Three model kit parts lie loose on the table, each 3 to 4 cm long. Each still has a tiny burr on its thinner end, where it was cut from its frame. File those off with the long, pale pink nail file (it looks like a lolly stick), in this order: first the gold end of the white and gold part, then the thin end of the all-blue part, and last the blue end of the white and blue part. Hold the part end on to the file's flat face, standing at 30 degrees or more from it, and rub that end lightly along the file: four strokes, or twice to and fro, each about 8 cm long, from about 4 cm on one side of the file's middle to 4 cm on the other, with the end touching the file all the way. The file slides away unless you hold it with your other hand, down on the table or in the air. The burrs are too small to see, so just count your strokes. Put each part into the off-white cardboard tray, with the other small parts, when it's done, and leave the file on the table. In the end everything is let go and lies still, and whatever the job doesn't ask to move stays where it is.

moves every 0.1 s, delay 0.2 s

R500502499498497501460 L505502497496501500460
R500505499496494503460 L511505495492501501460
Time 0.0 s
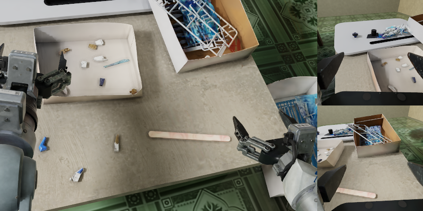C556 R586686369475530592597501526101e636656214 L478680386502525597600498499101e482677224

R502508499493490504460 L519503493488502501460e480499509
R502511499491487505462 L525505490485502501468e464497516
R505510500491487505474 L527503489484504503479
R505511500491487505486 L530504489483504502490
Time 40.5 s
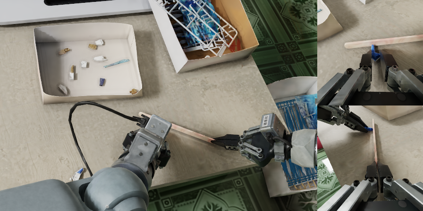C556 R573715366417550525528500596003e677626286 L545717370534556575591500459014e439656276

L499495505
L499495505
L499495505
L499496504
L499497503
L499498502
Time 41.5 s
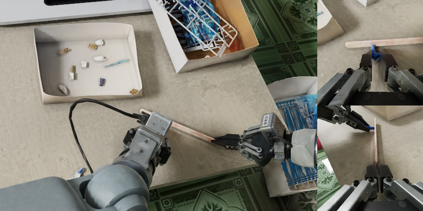C556 R573715366417550525528500596003e677626286 L545716372534556576591500459014e439656276

hold
L505501497
L511501494
L522501491
L529502488
L532502486
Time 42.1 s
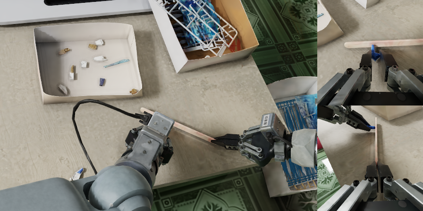C556 R573715366417550525528500596004e677626286 L547716372533555577592500460014e441657277

L531503487
L531502487
L530502487
L525502489
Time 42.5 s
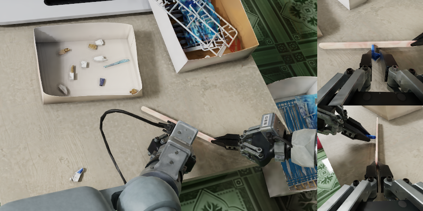C556 R573716366417550525528500596004e677626286 L558715368533555577592500460014e449662279

L520502491e516511496
L506502496e505505494
L496501500
L482501505
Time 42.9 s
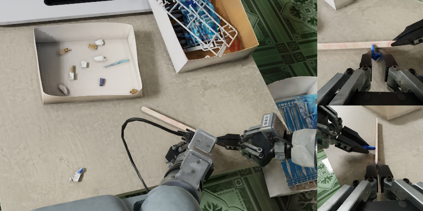C556 R574716366417550525529500596004e677626286 L566716365534555576591500460014e454666279

L473501509
L470500511
L472499510
L472499509
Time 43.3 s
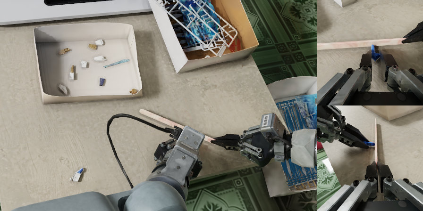C556 R573715366417550524528500596004e677626286 L559717367534556576591500459014e449663277

L472499509
L479500507e487493491
L484500505e492496492
L498501499
